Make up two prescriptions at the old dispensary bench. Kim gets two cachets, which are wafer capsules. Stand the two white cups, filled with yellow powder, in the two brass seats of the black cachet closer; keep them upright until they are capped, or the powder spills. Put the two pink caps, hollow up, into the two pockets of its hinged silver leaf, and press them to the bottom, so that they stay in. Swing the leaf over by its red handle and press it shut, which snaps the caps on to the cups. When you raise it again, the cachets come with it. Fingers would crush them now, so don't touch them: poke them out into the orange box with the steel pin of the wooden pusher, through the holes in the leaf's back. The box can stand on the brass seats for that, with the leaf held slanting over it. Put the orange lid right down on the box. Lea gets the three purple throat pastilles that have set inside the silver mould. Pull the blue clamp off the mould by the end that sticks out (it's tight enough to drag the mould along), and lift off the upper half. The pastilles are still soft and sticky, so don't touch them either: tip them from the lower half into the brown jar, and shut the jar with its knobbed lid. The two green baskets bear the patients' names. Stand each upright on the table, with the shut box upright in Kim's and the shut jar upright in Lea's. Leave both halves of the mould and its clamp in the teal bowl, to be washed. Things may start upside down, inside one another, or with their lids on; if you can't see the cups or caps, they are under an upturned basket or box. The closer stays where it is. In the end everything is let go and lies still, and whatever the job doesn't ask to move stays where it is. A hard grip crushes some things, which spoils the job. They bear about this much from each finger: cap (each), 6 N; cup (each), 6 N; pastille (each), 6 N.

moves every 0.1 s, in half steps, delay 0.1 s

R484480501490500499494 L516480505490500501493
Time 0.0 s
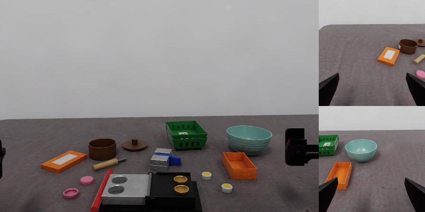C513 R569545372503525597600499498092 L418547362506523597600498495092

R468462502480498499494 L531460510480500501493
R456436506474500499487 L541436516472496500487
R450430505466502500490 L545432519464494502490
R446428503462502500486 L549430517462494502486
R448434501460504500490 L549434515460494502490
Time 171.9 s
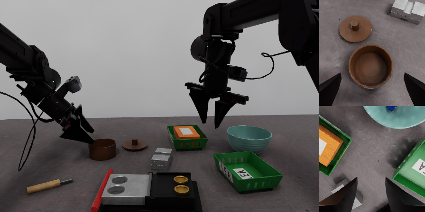C513 R530552419496600504569506428039 L455563426569572512520498402086

R432502490515460485506
R434506492515460485512
R436512492513460485509
R462510498509474490505
R468512500508476492500
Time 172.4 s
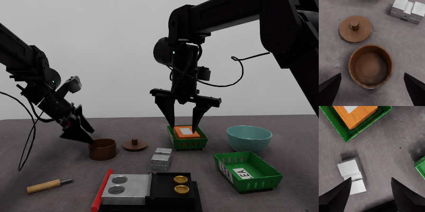C513 R512554415503599513588503453054 L455563426569572512520498402086

R470512502511478491500
R466516500511476491500
R472512498506482494500
R482512503506486494500
R492512506506488494500
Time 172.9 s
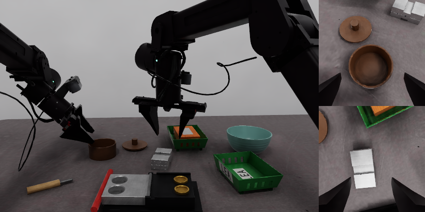C513 R504557413505598518595501468055 L455563426569572512520498402086

R488512503506488494500
R486512501506488496500
R488510503506490496500
R488508503506490496500
R492506506506490496500
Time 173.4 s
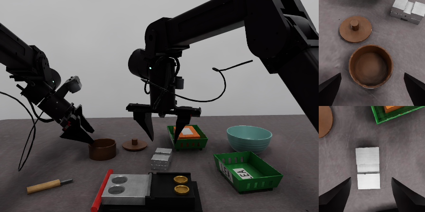C513 R501559413506598521597499476055 L455563426569572512520498402086

R492508504504490496500
R496506506504494496500
R500502506
R502500506
R502500506
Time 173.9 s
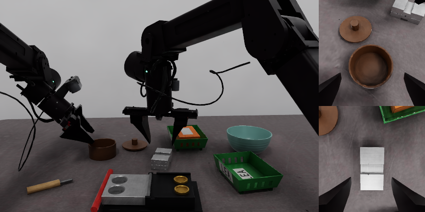C513 R499561413507597523598498480055 L455563426569572512520498402086

R502500504
hold
hold
hold
hold
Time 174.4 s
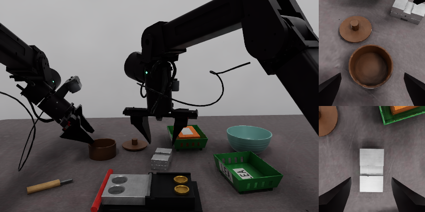C513 R499561413507597524598497481055 L455563426569572512520498402086

hold
R502518506
R501540510
R501546512
R501544510498502500500
R502530508
R500520504
